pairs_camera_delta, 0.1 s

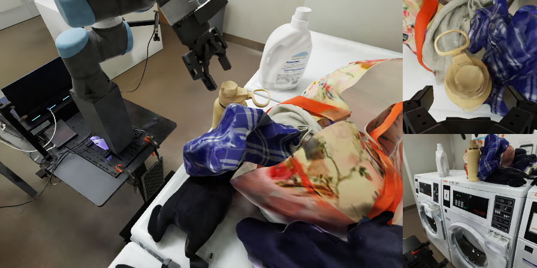R 46 -139 555, 52 72 46, -44 69 -58, 85. Camera 954, 0 -65 -76

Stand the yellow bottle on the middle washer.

position x=+9 y=+12 z=+9 rotation rx=+0.2 ry=+0.0 rz=+0.1 grip=+1
